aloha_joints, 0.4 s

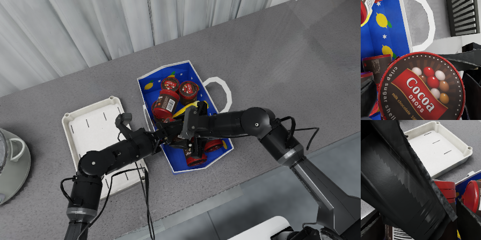R joints 7 91 -83 49 54 -63, 387 -85 194, 43 69 -59, 86 -51 2, 63. L joints -27 110 -101 -69 52 6, 393 -71 197, 21 -90 -38, -22 -42 88, 80. Camera 162 -7 793, 39 -15 -91, -39 -92 -1
[-0.466, 1.921, -1.757, -1.199, 0.914, 0.097, 0.80, 0.127, 1.588, -1.456, 0.851, 0.938, -1.104, 0.64]

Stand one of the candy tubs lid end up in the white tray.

[-0.473, 1.929, -1.773, -1.183, 0.895, 0.083, 0.71, 0.127, 1.588, -1.456, 0.851, 0.938, -1.104, 0.53]
